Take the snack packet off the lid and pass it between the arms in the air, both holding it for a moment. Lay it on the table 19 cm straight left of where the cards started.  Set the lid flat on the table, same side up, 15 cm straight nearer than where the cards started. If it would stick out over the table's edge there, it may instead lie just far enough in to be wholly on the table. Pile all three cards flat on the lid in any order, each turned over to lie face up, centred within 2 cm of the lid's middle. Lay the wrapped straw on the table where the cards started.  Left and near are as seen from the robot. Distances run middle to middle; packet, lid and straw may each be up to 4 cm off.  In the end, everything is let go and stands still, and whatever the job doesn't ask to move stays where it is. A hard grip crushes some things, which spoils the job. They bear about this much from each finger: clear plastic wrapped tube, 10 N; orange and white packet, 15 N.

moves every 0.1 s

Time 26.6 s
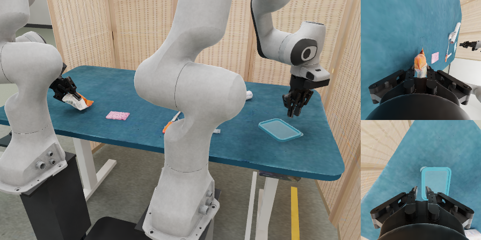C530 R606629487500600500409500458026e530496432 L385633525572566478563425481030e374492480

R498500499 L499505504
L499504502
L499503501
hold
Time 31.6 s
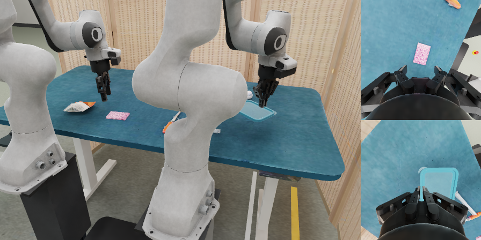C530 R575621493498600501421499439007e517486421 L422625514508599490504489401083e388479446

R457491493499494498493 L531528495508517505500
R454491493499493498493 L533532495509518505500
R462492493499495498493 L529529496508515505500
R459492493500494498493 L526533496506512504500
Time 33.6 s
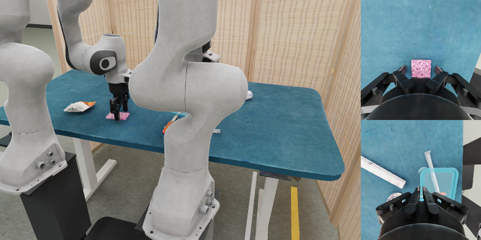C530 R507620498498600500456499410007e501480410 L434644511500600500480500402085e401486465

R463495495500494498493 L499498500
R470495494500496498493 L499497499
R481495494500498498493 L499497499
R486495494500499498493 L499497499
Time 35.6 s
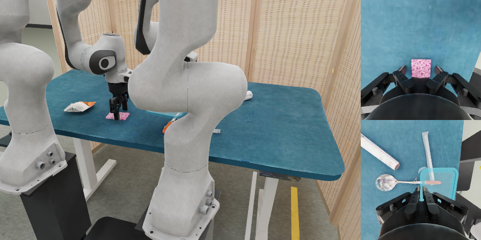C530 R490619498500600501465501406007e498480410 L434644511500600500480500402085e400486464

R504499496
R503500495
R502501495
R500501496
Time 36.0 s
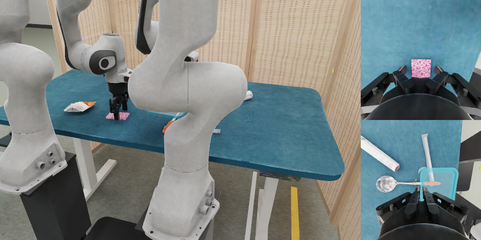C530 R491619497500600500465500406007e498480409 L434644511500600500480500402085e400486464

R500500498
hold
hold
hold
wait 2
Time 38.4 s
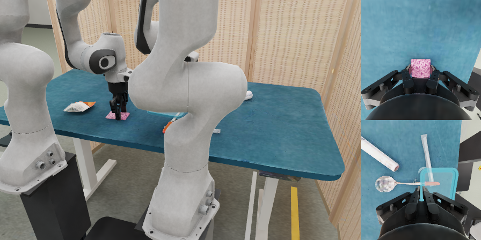C530 R491619497500600500465500406007e498480409 L434643511500600500480500402053e400485463

L500462501
L500453501
L499451501
L498452500
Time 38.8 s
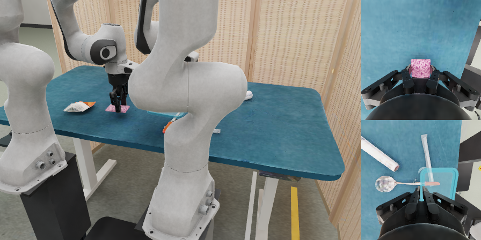C530 R491619497500600500465500406007e498480409 L435634512499600500480500402053e395482455

L498464498
L497476496
L497486494
L497492494
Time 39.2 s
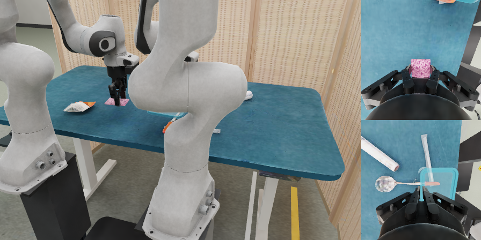C530 R491619497500600500465500406007e498480409 L435628513500600501480501402053e392480448

L498494494
L499494495
L499494497
L499494498
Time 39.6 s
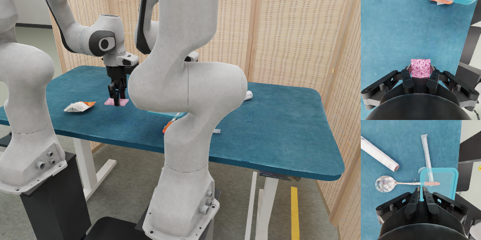C530 R491619497500600500465500406007e498480409 L434627512500600500480500402053e391480447

L499496499
L499498500
hold
hold
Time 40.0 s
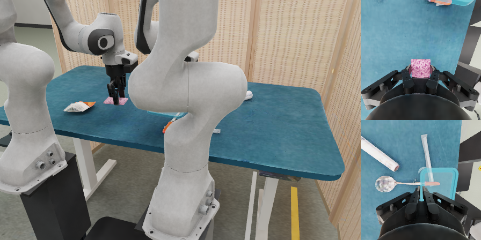C530 R491619497500600500465500406007e498480409 L434626511500600500480501402053e390479445

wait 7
R485501501 L493491508498500495500
R470501502500499500493 L486480515497501490500
R469501502 L485479516497501490500
R459501502 L481470521498501487500
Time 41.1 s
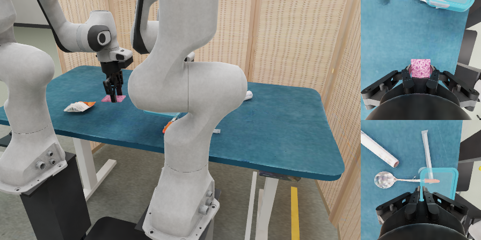C530 R486618498500600500467500406007e497480409 L431623514508600497480499402053e388479444

R453502503 L481465522497501485500
R449502503500501500493 L480461523497501483500
R446503504 L478458525496501482500
R445503503499501500493 L478457525496501481500
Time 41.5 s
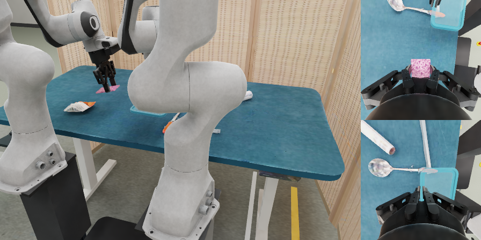C530 R473618499500600501468501405007e495481411 L424614521524597493479498402053e382479440

R447503504 L478458526496501481500
R447503504499501500493 L478459526497501481500
R447504505 L478460526497502481500
R448504504499500499493 L477461526496502481500
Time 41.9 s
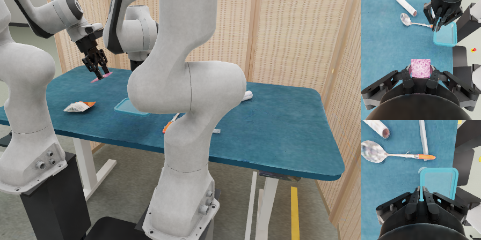C530 R458618500499600500469500405007e492482414 L417603527542590488478498402053e377479438

R448505504 L477461527496501481500
R447505505 L475462529496501482500
R448505505 L474465530495501483500
R448512505500501499493 L478473527495501483500
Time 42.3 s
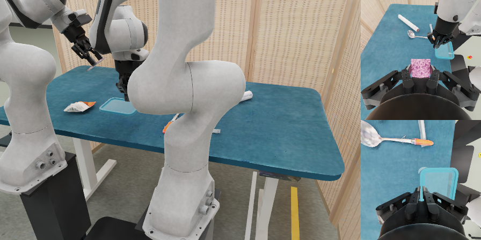C530 R444618501499600500470500404007e489484419 L411590533559579485477499403053e375479440

R450518505 L481481524494502483500
R452523504500500499493 L485488520494502484500
R460534504 L489496516494502484500
R467542504 L492501512494502484500
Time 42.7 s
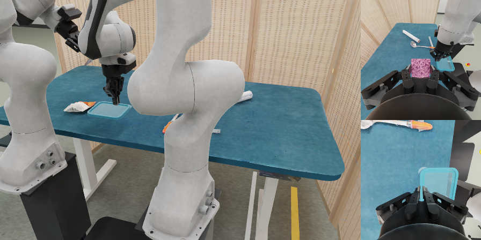C530 R432623501500600499472499404007e485488426 L408584537573565481475500403053e376480448

R472547505 L494504509494502484500
R479546505 L494506507494502484500
R485542505 L494506507494501483500
R489533505 L494506507494501484500
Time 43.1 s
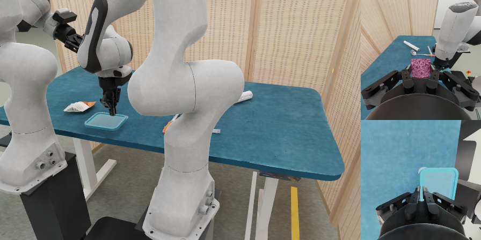C530 R429635501501600498472498404007e482493435 L409583537584549477474500403053e378482458

R491526505503502501493 L493506507494501484500
R491517505503502501493 L493506506494502485500
R491511504503502501493 L494506506494502485500
R490507503503501501519 L494506506494502485500
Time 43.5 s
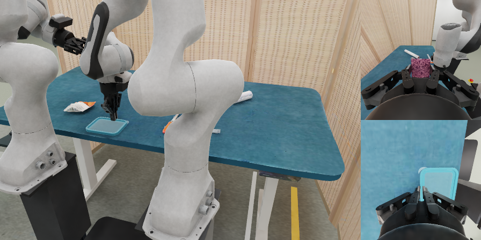C530 R429640502500600497472497404008e480496439 L409583538591532475473500404053e380485468

R491504503503501501519 L494506506494502485500
R491494503505501505518 L494507505494502484500
R491484503506501509510 L495507505493502483500
R493472505507501516500 L495507505493503483500
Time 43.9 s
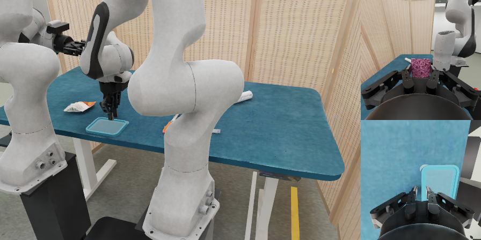C530 R427639504496600499471498404026e482496439 L408582538595513473473501404053e380491479

R496463504508501522500 L496508504493503483500
R502460505509501525500 L496508504495503489500
R507461506510501525500 L496509504496502494500
R509465507511501524500 L496507504497502498500
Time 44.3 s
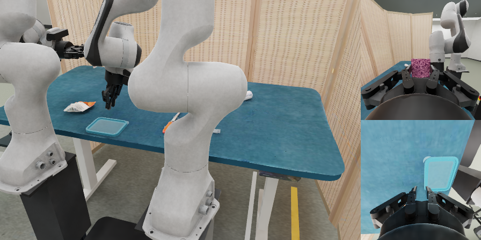C530 R425628508471595506471497404026e492492436 L408583538596500472472501404053e380496486

R508468507511501523500 L497504503
R506470510511501524500 L497503502
R502471513511501525500 L497503501
R497473516510501527540 L497504501
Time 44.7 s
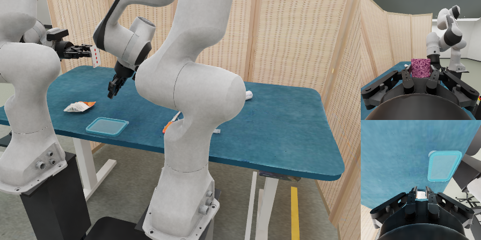C530 R428617512450585515471499404027e509492436 L408583539596500471471502404053e380497488

R493475518510501528540 L497504500
R489477518509501530540 L498503499
R485477517508501531540 L499501499
R482477517508501531534
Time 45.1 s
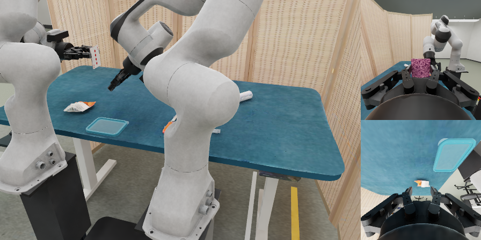C530 R428611518431570521472500404059e532504441 L407584539596499471471500404053e380498489

R480475518509501532526 L499499498
R479472521509502532517 L499499498
R479471523509502533508 L500499498
R480469524509502533500
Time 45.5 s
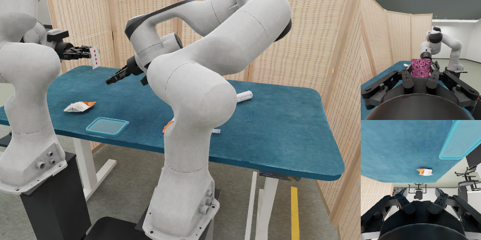C530 R425605524416548524472501404080e551526446 L407584539596500470470499404053e380498489

R481469524509502532500
R484475518507502525500
R485477515506502523500
R485478512505502521500
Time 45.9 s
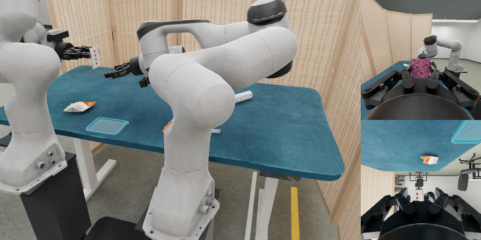C530 R423600530408527528471501404080e559549447 L407584539595500470470499405053e380498489

R486478510505501519500
R488480508504500517500
R489482506503500515500
R491483505503500513500
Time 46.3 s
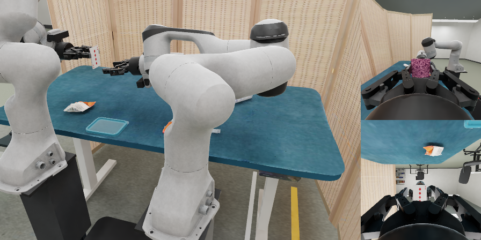C530 R421597534406514530470500405080e560563447 L407584539595500470470499405053e380498489

R491484504503500512500
R491484503503499512500
R491485503503499512500
R493488501502499509500
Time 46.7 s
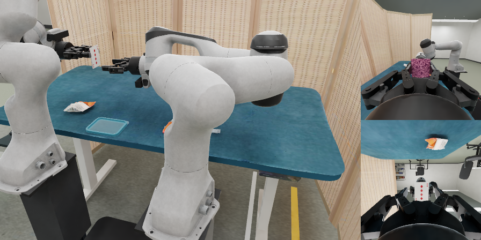C530 R420594536405506530470500405080e560570447 L407584539595500470470500405053e380498489

R494490499502500507500e498518499
R494491497501500505500
R494492496501499504500
R494493495500499503500
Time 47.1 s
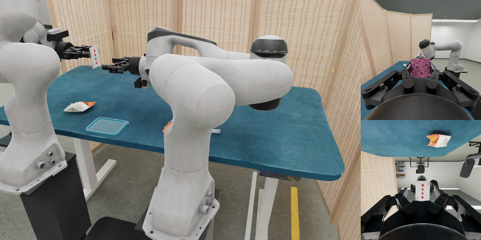C530 R419593537405502530470501405080e560573446 L407584539595500470470499405053e380498489

R495494495500499503500
R495495496
R496497496
R497499497
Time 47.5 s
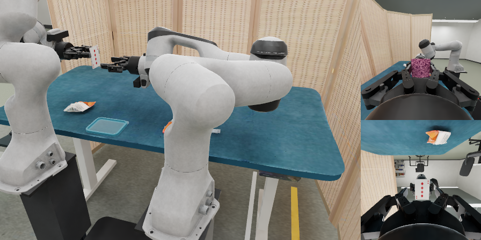C530 R419592536405500530470500405080e560574446 L407584539595499470470499405053e380498489

R498500497
R499500498
hold
hold
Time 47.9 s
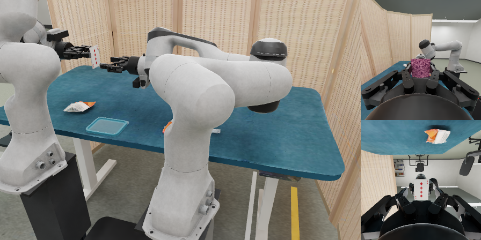C530 R418592535404499529471500404080e559575447 L407584539595499470470499405053e380498488

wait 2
R491501503
R482501506
R474501508
R470502512
R472503515
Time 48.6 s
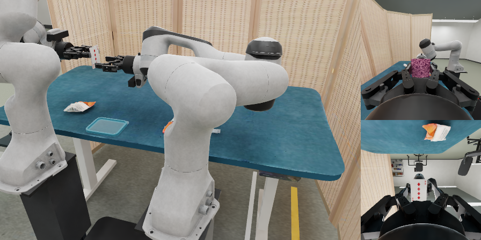C530 R412591535404499527473500404080e556575450 L407584539596500470470499404053e380498488

R476504516
R481504516499503499500
R484504515499503500500e482500515
R489504514499503500500
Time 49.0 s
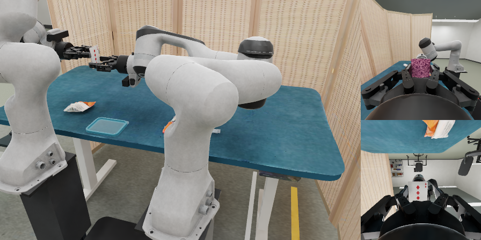C530 R406591537404499527473500404080e552575454 L407584539596500470470499404053e380498488

R493503512500503499500
R497503511
R498503509
R499504508500502498460
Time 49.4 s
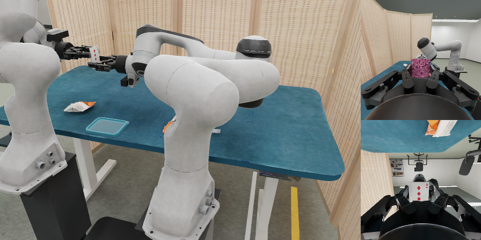C530 R405591538404499528472500404078e550575455 L407584539596500470470499404053e380498488

R498504508499502498460
R498503507499502498463
R498502505500501499472
R498501502500500499481
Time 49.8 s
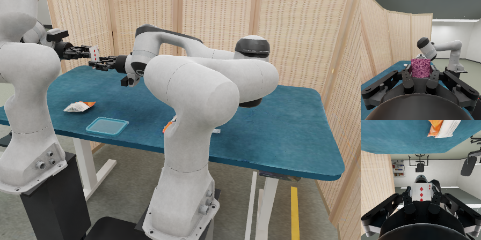C530 R405592539405500530470500405053e549575455 L407584539596500471471499404053e380498488

R498501500500500500487
R499501500500500500487
R499501500500500500487
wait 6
L501500500501501500517
L501500500501501500517
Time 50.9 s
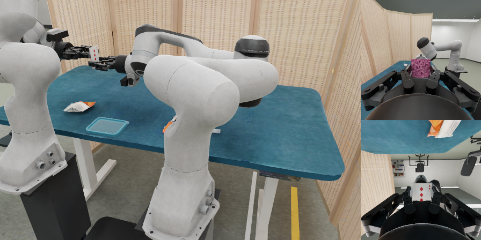C530 R405592540404500530470500404053e549575456 L407584539596500470470499404061e380498488

L501500500501500500513
R502499500 L498500501
R505499500 L495500501
R506498500 L495500502
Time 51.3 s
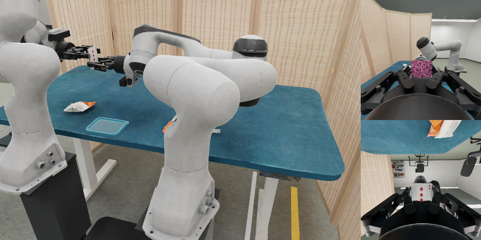C530 R404593540404501530470500404053e548575456 L408584539595500469469500405070e380498488

R505498499 L495500501
R504498498 L496500501
R503498498 L497500501
R502498497
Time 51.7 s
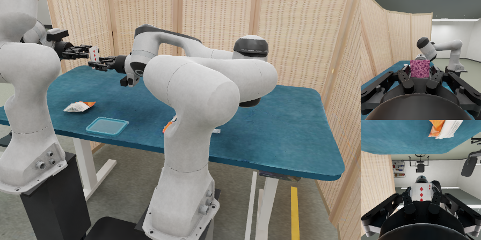C530 R405593540405501530470500405053e549575456 L407584539596500471471500404070e380498488

R501498496
R500498496 L489500503
R500498496 L477500507
R500499498 L465499508500501501500
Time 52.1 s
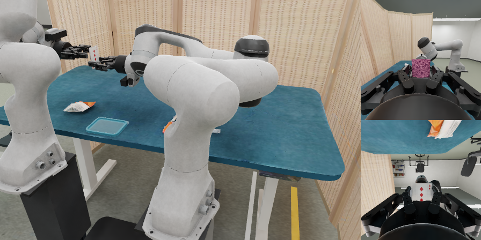C530 R405592539405500530470500405053e549575456 L405584540596501473473501404070e379498488

L457498509500502502500
R503505493498500494490 L461499506502503510500
R505510486496500488490 L468500503503504516500
R509515478494500480490 L476500501504504522500
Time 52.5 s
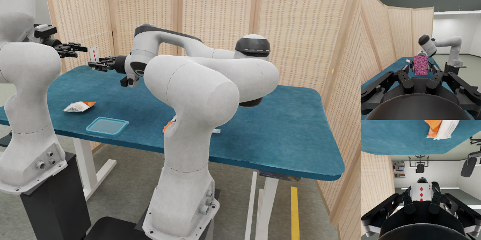C530 R405593538405503530470500405053e550572455 L393584542596511474474502404070e376497486

R512520473492499474490 L482498500505504526500
R514524470491499470490 L486495499506503528500
R517527469490499467490 L487493497506502529500
R519528470490500466490 L488493494505501528500
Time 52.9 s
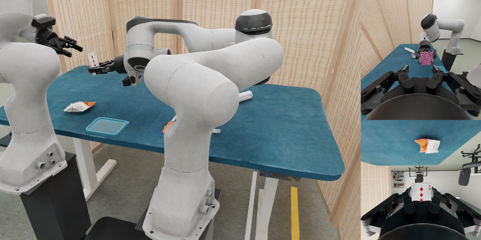C530 R408597529407524528471499404053e550553456 L388584543588538473470503405070e377490477

R519528471490500465490 L488493491505500528500
R519527473491501465490 L488494490505499527500
R518526475492501464490 L487494490506499527500
R518524475492502465490 L487494490506499527500
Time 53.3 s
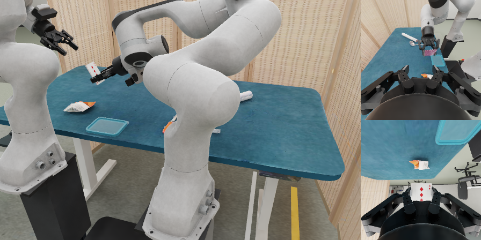C530 R412605519416550523472497404053e541525453 L382583542574564477469502405070e376483462

R518521476492501465490 L487494490506498527500
R519517477493501466490 L488494491506498527500
R521514478494502466490 L489494491507498526500
R522510480495503466490 L489494492507498526500
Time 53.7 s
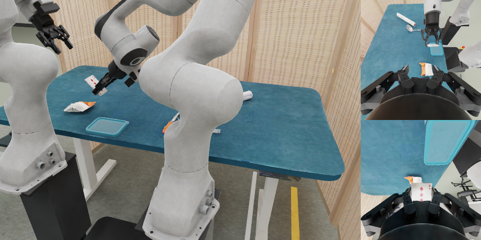C530 R415614510433573515473496404053e519501444 L377582541554583483469501405070e374480447

R521506479495503467490 L488494492507498527500
R519501480496503468490 L487495493507498527500
R518497480497502469490 L486495493508498527500
R516495479497502470490 L485496493508498527500
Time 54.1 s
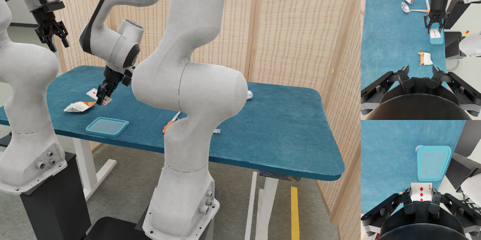C530 R420621501458590508473496404053e496489432 L373580540529595491468501405070e372479434

R515495479497503472490 L484496493507497526500
R511492487499503480490 L487497493505497519500
R509491490499503483490 L488498494504497515500
R507491492499503485490 L488500495503497513500
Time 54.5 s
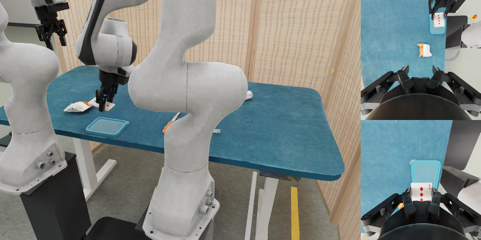C530 R424625494478598503473497404053e489486426 L371579539511599497468501405070e372480426

R506491494500503486490 L487501496503497512500
R502489497501503488490 L489501497502497511500
R500487500501502489490 L492501498501497507500
R498486502502502490490 L493501498501497505500
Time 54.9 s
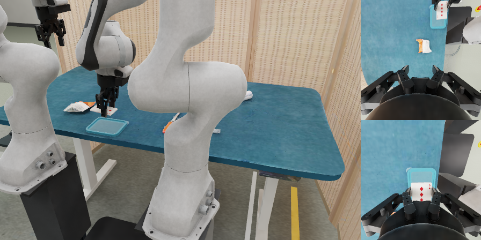C530 R427627489490599499473496404053e488486425 L369578538503600500468501405070e373480424

R498485504502502491490 L494501499500497503500
R497485505502502492490 L493501499500497503500
R497486505502502492490 L494501499500497503500
R495485508503502494490 L495501499500498502500
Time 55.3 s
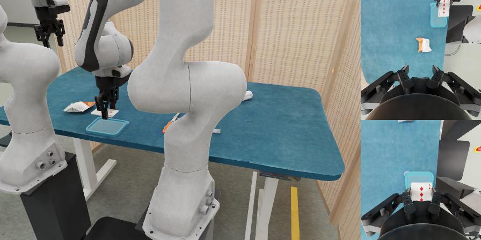C530 R429628486497600497473496404053e487486425 L368579538501600500469500405070e373480423

R494484510504502496490 L498501499
R493484512504502497490 L499500500
R493483513504502498490
R493483513504502498490
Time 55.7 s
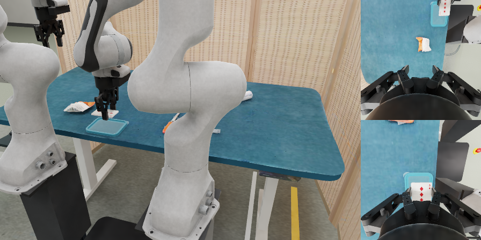C530 R429628486498600496472496404053e487486425 L367579538500600500470500405070e373480423

R492483513504502498490
R493485511504502498490
R495488507503501499490
R499493503
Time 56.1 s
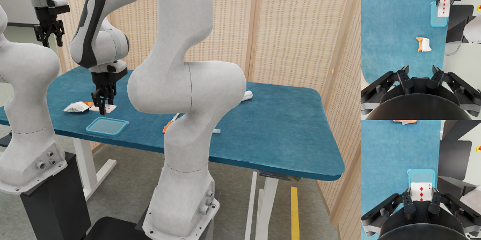C530 R426624489500600500471500404053e486486424 L367579538500600500470500405070e373480423

R502498500
R503501499
R502503498
R501503498
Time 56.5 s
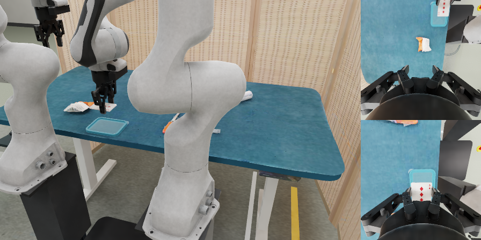C530 R427624490500600500471500404053e486486423 L367579538500600500470500405070e373480423

R501503498
R500503498
R500502499
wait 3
R500511500
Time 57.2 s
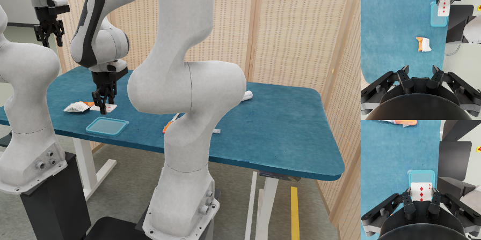C530 R427624489501600500471500404053e486486423 L367579538500600500470500405070e373480423

R501521500
R502532500
R502539501500499501490
R500537501
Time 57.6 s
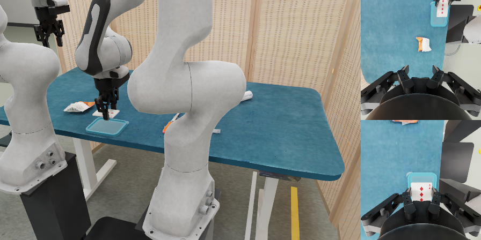C530 R429631489502600500472501404053e486488428 L367579538500600500470500405070e373480423

R497532502
R495524502
R494519504
R493516505
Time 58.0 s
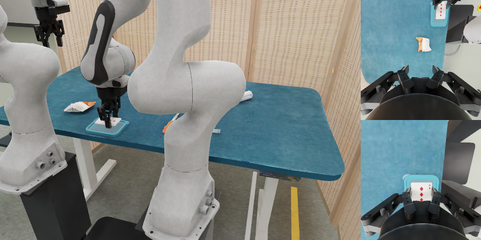C530 R430638487502600499473500404053e485491433 L367579538500600500470500405070e373480423

R493515506
R493511506
R492508507
R493505507501501502514
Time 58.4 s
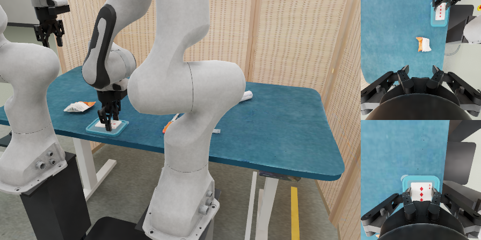C530 R430641487502600499473500404053e484492435 L367579538500600500470500405070e373480423

R493503507501501502510
R493502507501501502510
R493502507
R494502506
